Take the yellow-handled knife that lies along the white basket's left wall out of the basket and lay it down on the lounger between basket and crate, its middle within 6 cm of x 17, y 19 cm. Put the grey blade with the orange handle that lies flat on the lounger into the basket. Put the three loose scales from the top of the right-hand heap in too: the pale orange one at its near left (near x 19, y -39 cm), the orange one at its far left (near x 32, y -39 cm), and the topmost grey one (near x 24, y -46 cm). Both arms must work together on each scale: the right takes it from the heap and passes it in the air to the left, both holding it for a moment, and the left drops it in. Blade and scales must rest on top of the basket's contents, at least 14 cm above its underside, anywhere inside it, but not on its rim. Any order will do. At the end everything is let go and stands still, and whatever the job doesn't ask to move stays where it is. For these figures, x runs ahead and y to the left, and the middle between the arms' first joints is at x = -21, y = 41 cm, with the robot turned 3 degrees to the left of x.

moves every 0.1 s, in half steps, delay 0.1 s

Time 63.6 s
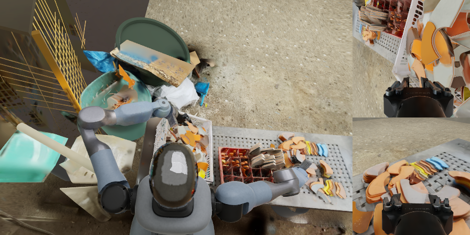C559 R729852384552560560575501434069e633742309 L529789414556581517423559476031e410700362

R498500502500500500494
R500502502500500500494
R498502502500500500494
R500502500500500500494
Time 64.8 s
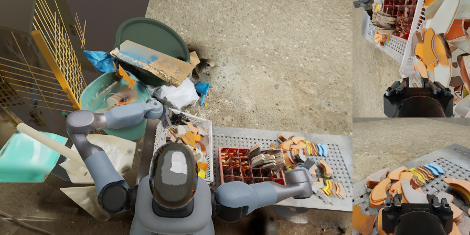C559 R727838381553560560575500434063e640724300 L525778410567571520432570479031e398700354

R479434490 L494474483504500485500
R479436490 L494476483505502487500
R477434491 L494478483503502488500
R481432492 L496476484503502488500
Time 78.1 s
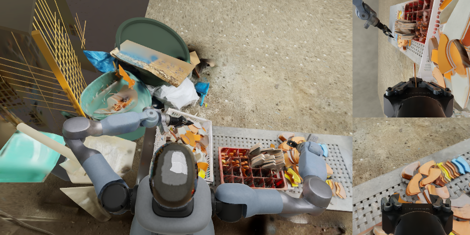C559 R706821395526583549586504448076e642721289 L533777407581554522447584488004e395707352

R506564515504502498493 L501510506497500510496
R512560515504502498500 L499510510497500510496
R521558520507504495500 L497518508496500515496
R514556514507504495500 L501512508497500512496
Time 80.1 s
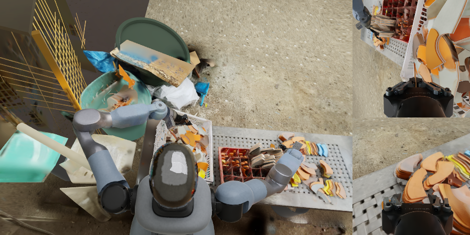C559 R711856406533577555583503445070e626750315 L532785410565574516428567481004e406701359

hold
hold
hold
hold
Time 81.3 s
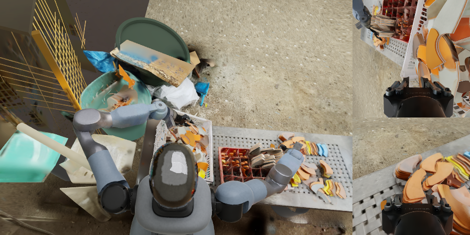C559 R711856406533577555584503446057e626750315 L532785410565574516428567481031e406701359

R500500500500500500494
R498500502500500502495
R498500502500500502495
R500500502500500500507
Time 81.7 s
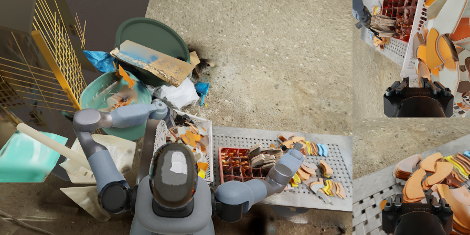C559 R711856406533577555584504445056e626750315 L532785410565574516428567481031e406701359

hold
hold
hold
R498486498 L491488495
R498470496 L481476492502500498500
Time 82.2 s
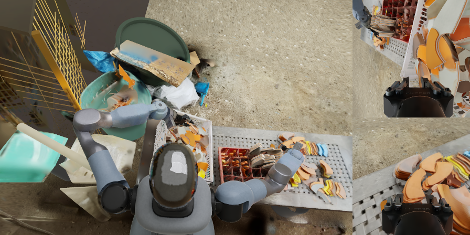C559 R712854406533577555584503445056e629748312 L531784410565574516428567481031e403701358

R495454491 L479468490503500492500
R485450492 L482466488503500488500
R476442487 L486472486503498488500
R474438481 L488474487505498489500
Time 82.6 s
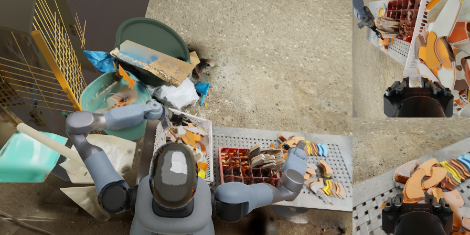C559 R711844403534576555583503445056e635740302 L527778408570569518433572481031e399700354

R478450485 L493482489503500492500
R476450485 L493484491501500492500
R474444481 L493482491503500492500
R481432476 L493484491503500492500
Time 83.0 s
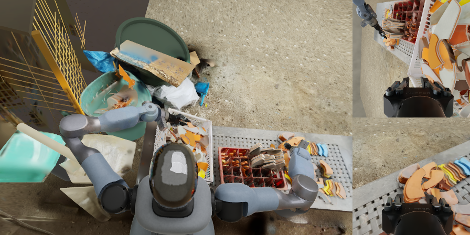C559 R708833399533577555583503445056e641728292 L526775407574565520438576483031e394701350

R479434476 L493484489501500492500
R475436479 L491484489501498492500
R479438478 L493484491503498492500
R484460488 L497490492
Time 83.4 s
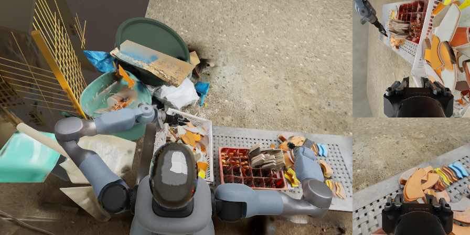C559 R705820394533577555584504445056e643716284 L524771405577560521442580483031e390702347

R489470489 L497492494502500496500
R489470489 L495492495
R494466487 L495492495502500496500
R493474489 L497492494
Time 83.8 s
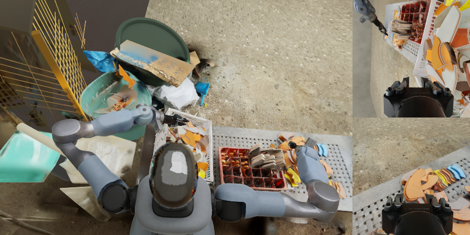C559 R703813392533576556584504445056e643710280 L523770405578558522444581484031e388702345

R493482491 L498496496
R497484490 L498496496500500498500
R497486490 L500496496
R497488490 L500496496502500496500
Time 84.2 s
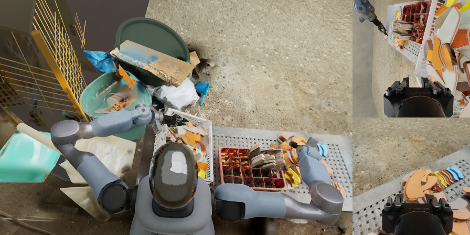C559 R702810391533576556584504446056e643706278 L523769404579557522445582484031e387703344

R497488492 L500496496
R499488492 L498498496
R499492494 L500498496
R500498496
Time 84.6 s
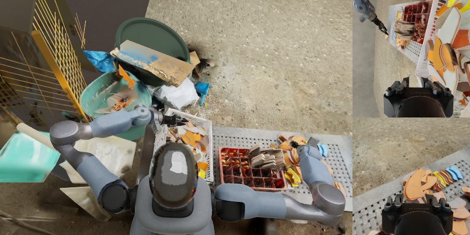C559 R702808390532576556584504446056e643704277 L523768404580556522446583484031e386703344

R500500496
hold
R502498496
R504500498
R502500498
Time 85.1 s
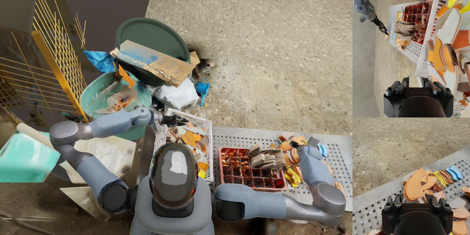C559 R701807390532576556584504446056e643704277 L523768404580556522446583485031e386703343

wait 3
R464508518502492504500e500504502
R363520569508472517500e501520508
R223524624516442532500e502538520
R282516593511456525500e502530518
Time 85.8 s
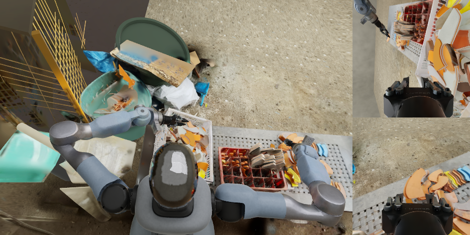C559 R676810402513576564592515463056e643707279 L523768404580556522446583485031e386703343

R221490588514444529500e501534526
R105446586521416538500e499542538
R177456563516436534500e500536534
R181424514518434530500e497530539
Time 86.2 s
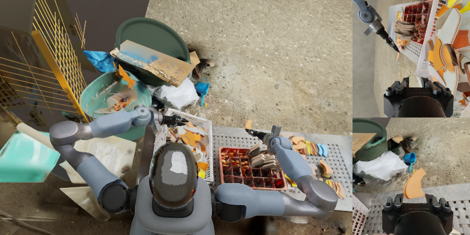C559 R612804418466566567592539508056e643714285 L523768404580556522446583485031e386703343

R137388465522414530500e496528549
R210408467515434526500e495524543
R279416436512444519500e494514537
R296416414514440514500e494510537
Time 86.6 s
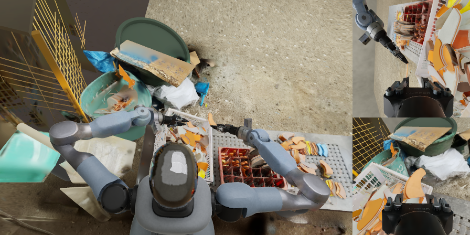C559 R561788411431552550572547550056e642719293 L523768404580556522446583485031e386703343

R315420418512448515500e494512537
R429466460505480505500e498502514
R487494492
hold
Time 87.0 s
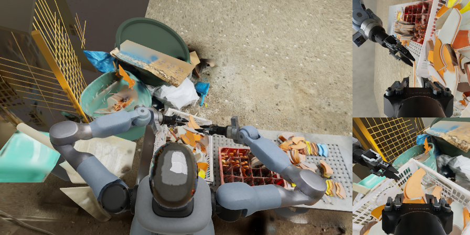C559 R538778401418545536556548567056e642720297 L523768404580556522446583485031e386703344

hold
hold
L517512506500500498500
L532522512502500496500
L534526512501500494500
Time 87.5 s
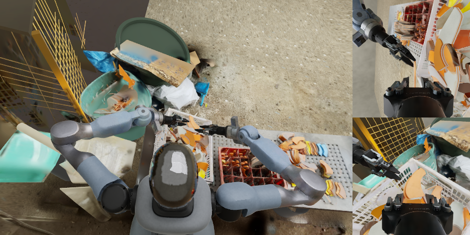C559 R538778401418545536556548567056e642720297 L526770404581554522448584485031e388704345

L517516508
L513516508
L517512510
L519514506
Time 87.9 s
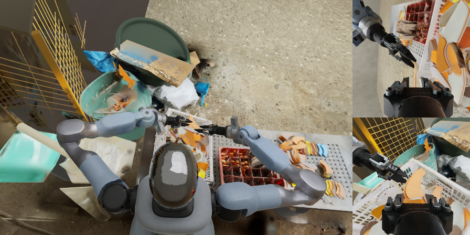C559 R537778401418545536556548568056e642720297 L530773406582553522449585485031e391706349

L513512506
L511510507
L511510507
L513510506
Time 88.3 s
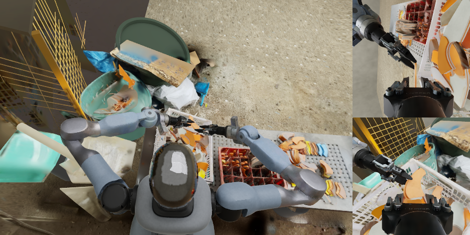C559 R537778401418545536556548568056e642720297 L532775406582553522449585485031e393707351

L513510505
L507506505
L502502504
hold
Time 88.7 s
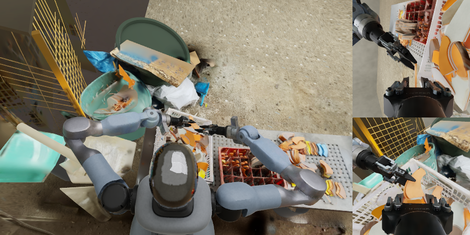C559 R537778401418545536556548568056e642720297 L534776407582553522449585485031e395708352

hold
L500502502500500500469
L500500502500500500469
L500500500500500500479
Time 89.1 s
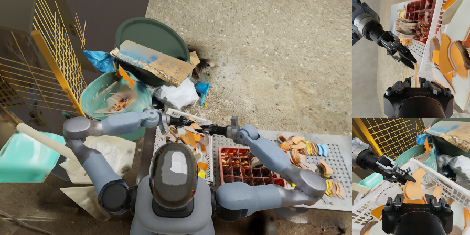C559 R537777401418544536555548568057e642720297 L533776407582553523449585485004e395708352

hold
hold
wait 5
R500500498500500500516
R500500498500500500516
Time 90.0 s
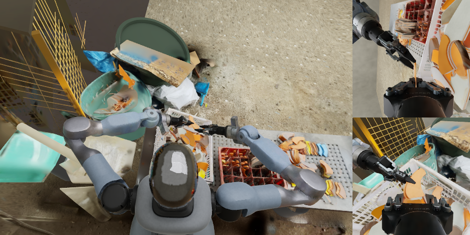C559 R537777401418544536555548568059e642720297 L534776407582553523449585485004e395708352

R500502500500500500512
L496504502
L498504502
L498502502
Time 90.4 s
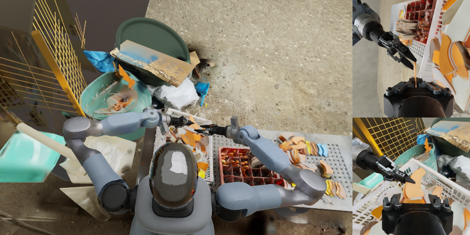C559 R537778401418544536555548568071e642719296 L534776407582553522449585485004e396707353

hold
R519482492 L497516508497500508496
R534466484 L497528512496500515496
R541460487 L501526512498500514496
R522470495 L501514508499500508496
R518474496 L499512508499500506496
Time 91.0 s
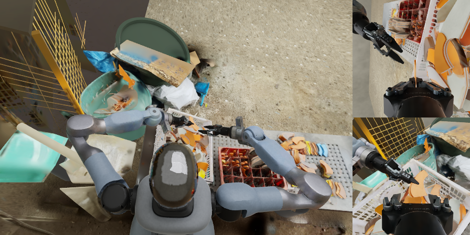C559 R544773398418545535556549567071e643716291 L534780408577560521442580484004e398706355

R517474494 L497514508497500506496
R520472496 L499514506497500506496
R514476496 L499512506499500506496
R512480499 L500510504
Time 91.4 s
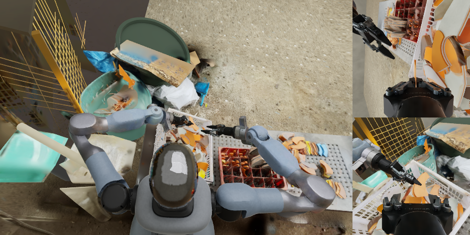C559 R547770396418545535556549567071e643714288 L534783410574564520438577483004e401706357

R510480499 L500508504500500504496
R512482499 L498508504498498504496
R512480499 L499508506498498504496
R510482499 L499506506
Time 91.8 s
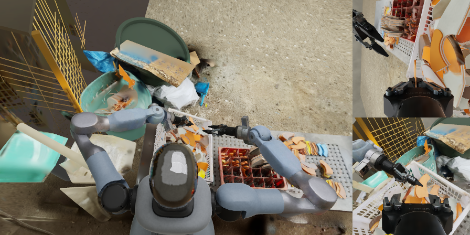C559 R549769395418545535556549567071e643713286 L534785410573566520437575482004e402705357

R506484501 L498504504
R502490502
R500490502
R500490502
R500490502
R500490502
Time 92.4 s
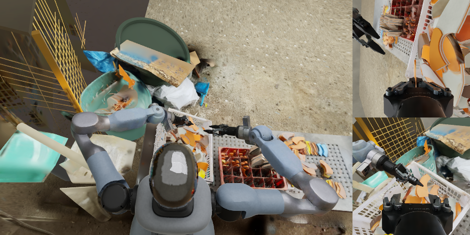C559 R550767395418545535556549567071e643713286 L534785411572566520436575482004e402705358

R500494502
hold
L500500500500500502528
L502500500500500502528
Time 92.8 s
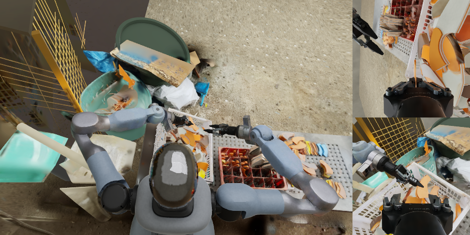C559 R550767395418545536556548568071e643713286 L533785411572566520436575482008e402705358

L502498500500500500523
L500500500500500500507
hold
hold
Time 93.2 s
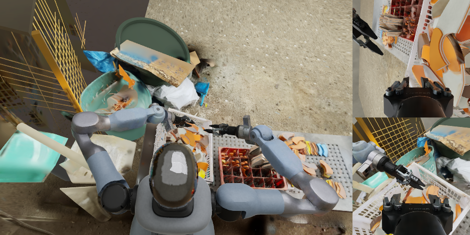C559 R550767395418545536555548568071e643713286 L534785411572567520436575482031e402705357

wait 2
L479478494
L458456489
L452426488
L456410483
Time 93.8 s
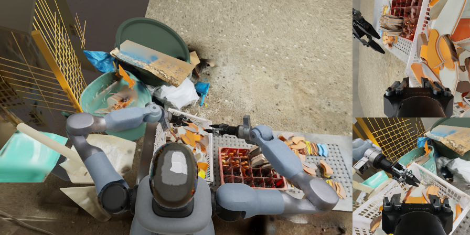C559 R550767395418545536555548568071e643713286 L527778409571567520436574481031e397701353

L464392486
L471386489
L487424495
L498470500
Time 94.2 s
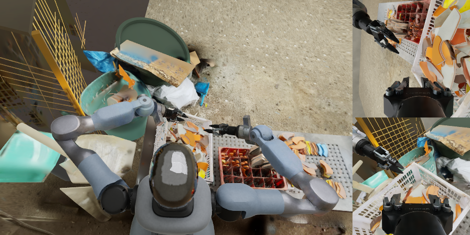C559 R550767395418545536555548568071e643713286 L521759408572566521436575481031e391695347

L501502494
L501502494
L502502496
hold
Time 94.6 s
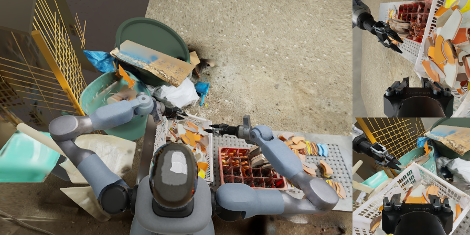C559 R550767395418545536555548568071e643713286 L521759407572566520436575482031e390694346

hold
hold
hold
hold
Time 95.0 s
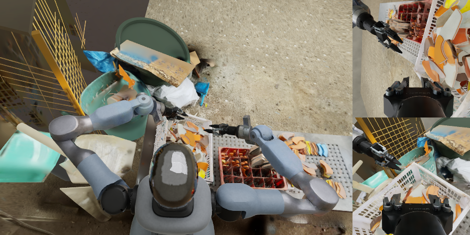C559 R550767395418545536555548568071e643713286 L521759407572567520436575482031e390694346

hold
hold
hold
hold
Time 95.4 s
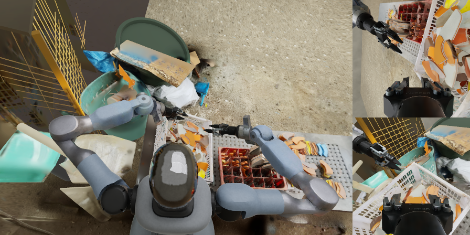C559 R550767395418545536555548568071e643713286 L521759407572567520436575482031e390694346

hold
hold
hold
hold
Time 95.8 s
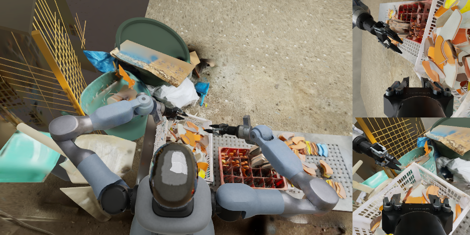C559 R550767395418545536555548568071e643713286 L521759407572567520436575482031e390694346

hold
hold
hold
hold
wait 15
done
